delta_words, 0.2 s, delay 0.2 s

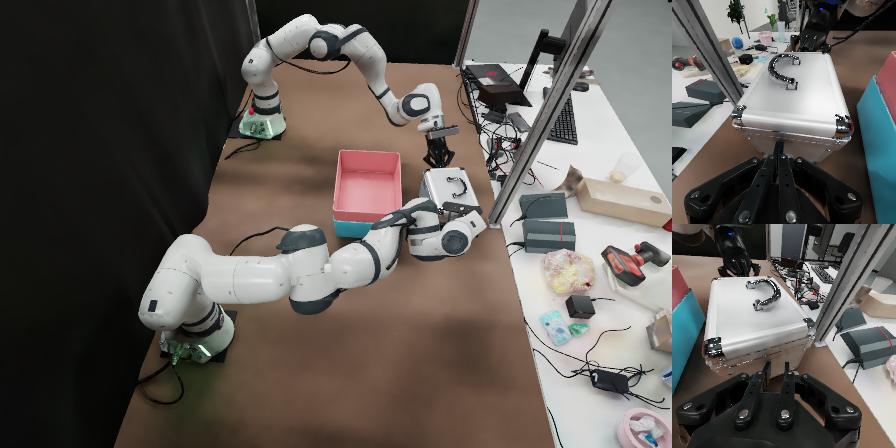R 434 1071 841, 33 66 68, 93 -11 -34, 25. L 421 1069 1103, 20 66 -72, -97 3 -23, 2. Camera 1180, 0 78 62, 100 0 0

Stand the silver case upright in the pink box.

R right 1 up 2 away 31 tipaway 1 open 1 L right 10 near 30 tipnear 1 ccw 1 tipright 1 open 2
